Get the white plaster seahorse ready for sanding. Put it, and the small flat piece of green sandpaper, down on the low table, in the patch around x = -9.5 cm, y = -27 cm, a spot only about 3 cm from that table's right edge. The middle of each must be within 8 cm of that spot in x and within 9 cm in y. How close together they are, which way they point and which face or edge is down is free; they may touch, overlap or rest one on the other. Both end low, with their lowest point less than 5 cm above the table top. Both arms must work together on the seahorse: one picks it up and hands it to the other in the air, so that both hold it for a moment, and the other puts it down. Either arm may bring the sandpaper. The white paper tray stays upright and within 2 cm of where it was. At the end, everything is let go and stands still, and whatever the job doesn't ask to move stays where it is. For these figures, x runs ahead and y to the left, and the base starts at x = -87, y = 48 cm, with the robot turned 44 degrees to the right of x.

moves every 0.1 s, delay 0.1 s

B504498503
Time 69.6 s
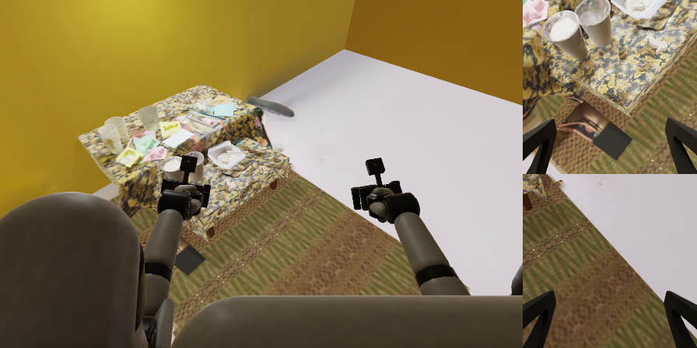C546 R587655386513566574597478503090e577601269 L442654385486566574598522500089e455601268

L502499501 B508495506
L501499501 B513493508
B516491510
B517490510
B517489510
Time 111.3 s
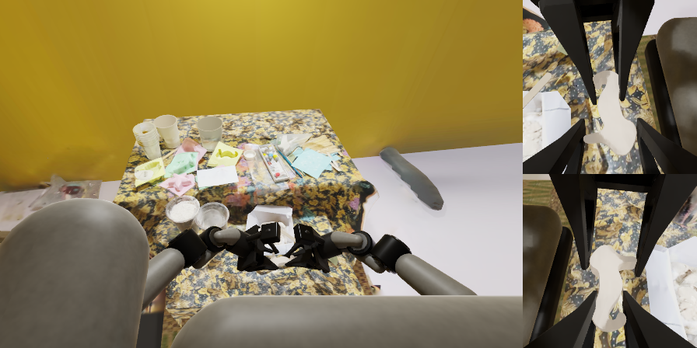C546 R516659329418557494492500600021e596593259 L511658329577564495495499400042e433591257

hold
hold
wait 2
L500501500500500500526
L500501500500500500526
R500501501500500501492 L500501498499501500520
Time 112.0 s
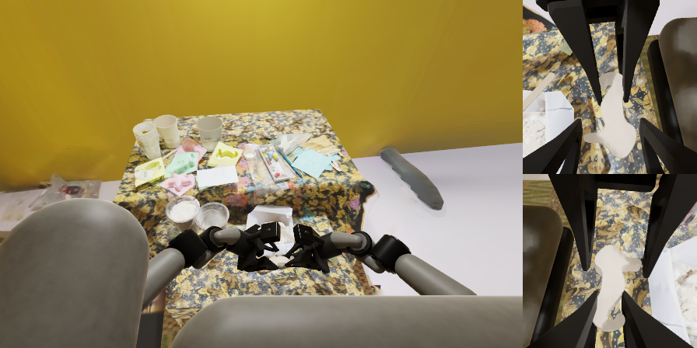C546 R516659328418557493492500600019e596593259 L511658329577564497496500400055e433591257

R500501500500500501492 L500501498
R500501500500500500492
hold
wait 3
R515502500500503500490 L496500501
R530504499500506500490 L492498501
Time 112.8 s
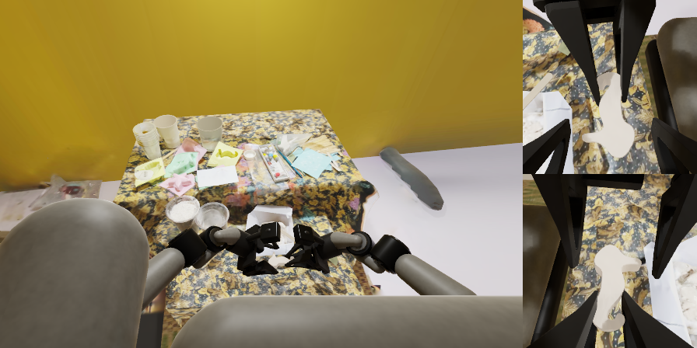C546 R517659329418557494493501600019e597593258 L511658329577564495494500400066e433591257

R538507498500508499490 L491496500
R535508494500507500490 L489494502
R533505494500507501490 L491493501
R534505495500507500490 L493493500
R535507495500507499490 L492494500
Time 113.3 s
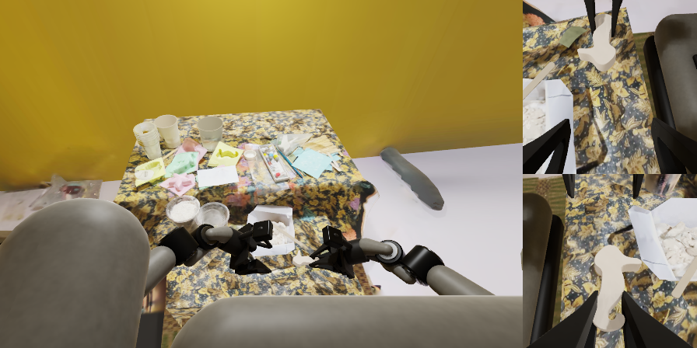C546 R534661329418556506507500600019e603589253 L506657329576564495495499400066e430589257

R534507495500507500490 L492493500
R532508495499506500490 L492493501
R530518495499506499490 L490493501
R526526496499506499490 L489492500
R516522496499504500490 L493494500
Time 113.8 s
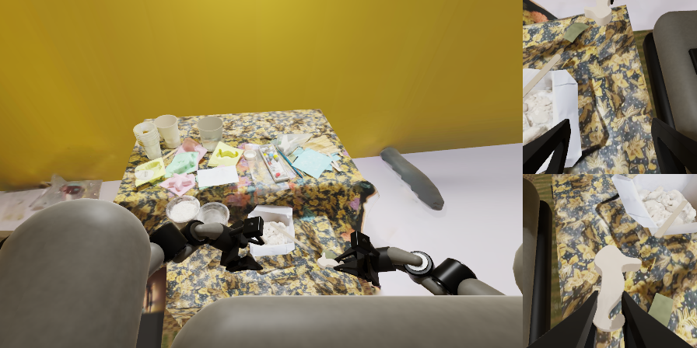C546 R551665329419557515518500598019e607586249 L501654330576565495495499400066e427586257

R505520498 L494494500
R501519500 L493494499
R502520499 L492494500
R501514502501500500490 L492494499
R501511503 L494494499
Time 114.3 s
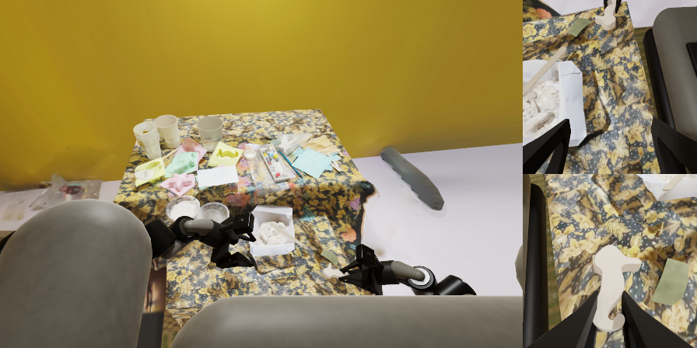C546 R555676327420557517522501598019e602591249 L496651331576565496495499400066e424583256

R501511501 L493495500
R500508500 L497496499
R499505501 L497496499
R499504502 L497496499
R499505501 L496496499
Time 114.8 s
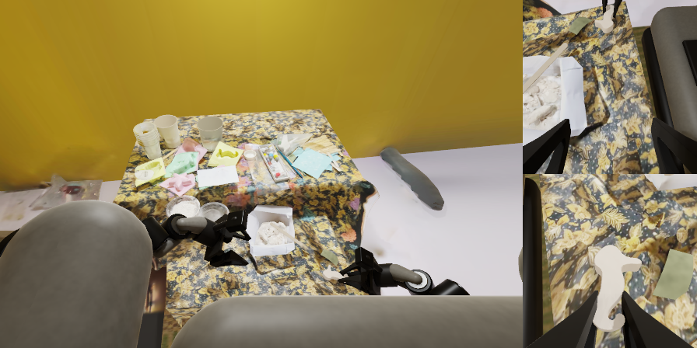C546 R555679327420557518522500597019e599593251 L492650331576565496495499400066e423581256

R499505500 L496496499
R499504500 L497496499
R500502501 L500497499
L502498499
L503498499
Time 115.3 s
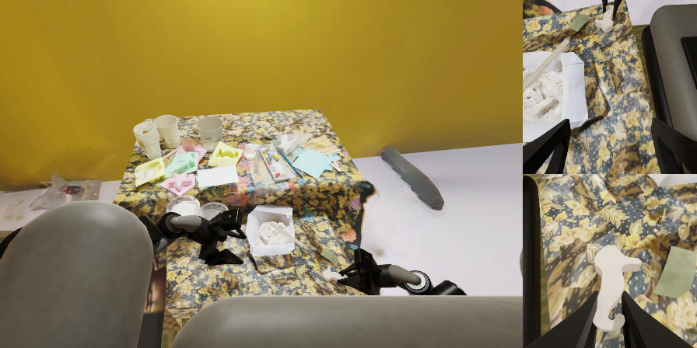C546 R555681327420557518522500597019e598594252 L489649331576565496495499400066e421580256

L503498499
L503498499
L503499499
L502500499
hold
hold
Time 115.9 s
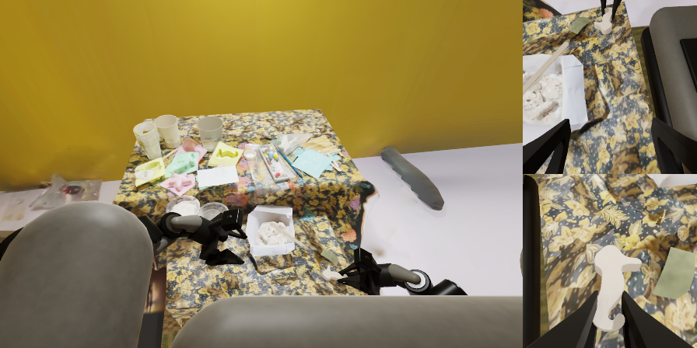C546 R555681327420557518522500598019e598594252 L490648331577564495494500400066e421580255

hold
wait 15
R500502500500501500526
R500502500500501500526
R500501500500501500520
R499501499
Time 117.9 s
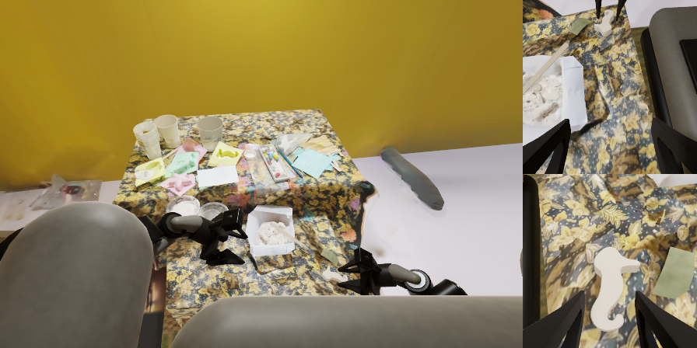C546 R555681327420557518522500598042e598594252 L490648331577564495494500400066e421580255

hold
hold
hold
hold
R500502499
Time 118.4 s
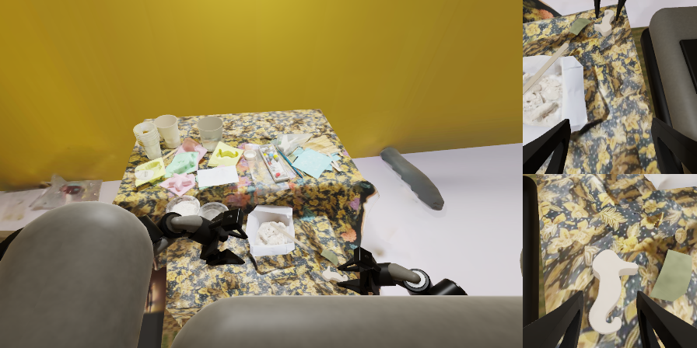C546 R555680328420557518522500598044e599594252 L490648331577564495494500400066e421580255

R500490499
R501477499
R511467497
R520465494
R532466489
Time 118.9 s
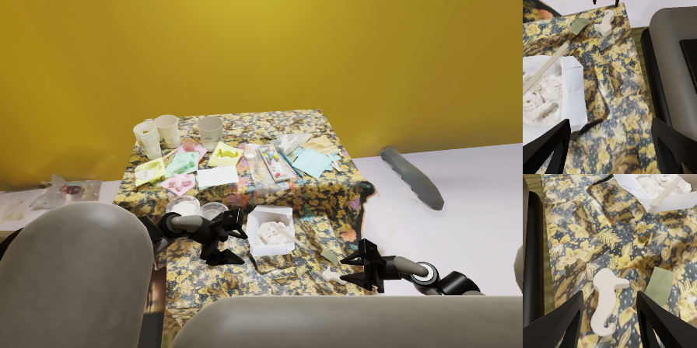C546 R556669328419555519522499597044e605588248 L490648331577564495494500400066e421580255

R541465488
R528481491
R509497494
R496503496
R497502497
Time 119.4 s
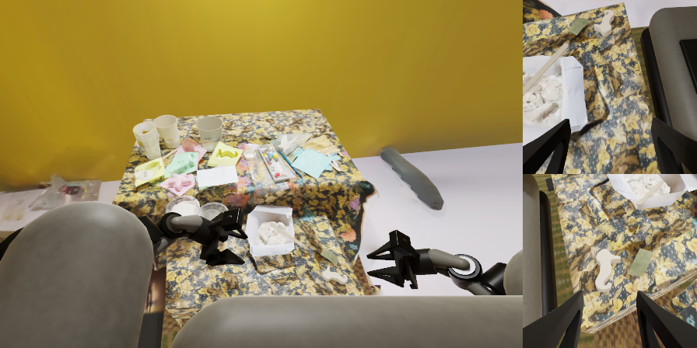C546 R569658326421558519523500597044e616575246 L490648331577564495494500400066e421580255

R498501499
R498501499
hold
hold
hold
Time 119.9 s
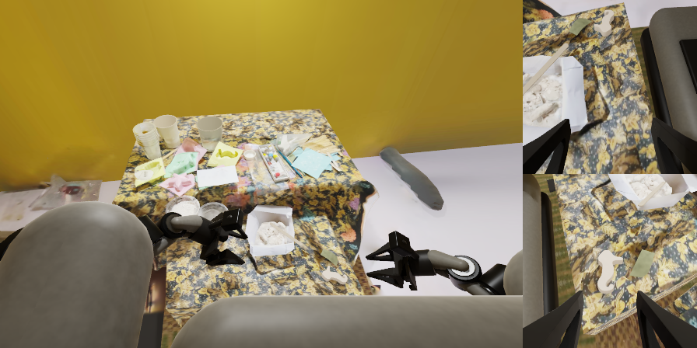C546 R568658325420557519523500597044e616576246 L490648331577564495494500400066e421580255

hold
hold
hold
hold
hold
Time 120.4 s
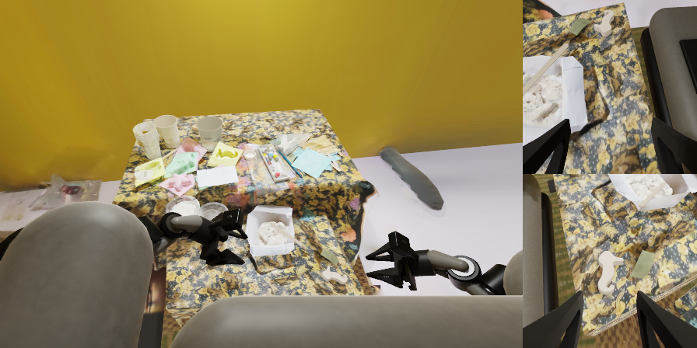C546 R568658325420557519523500597044e616576246 L490648331577564495494500400066e421580255

hold
hold
hold
hold
hold
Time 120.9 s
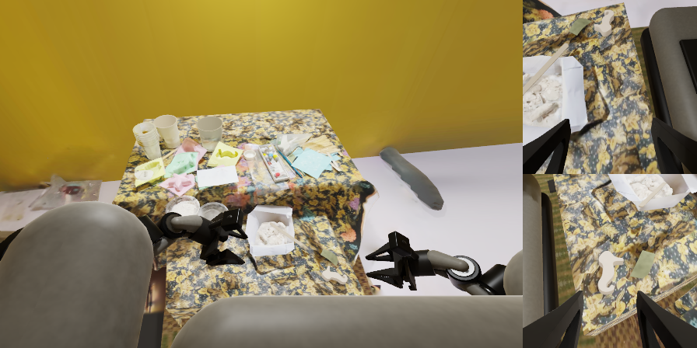C546 R568658325420557519523500597044e616576246 L490648331577564495494500400066e421580255

done
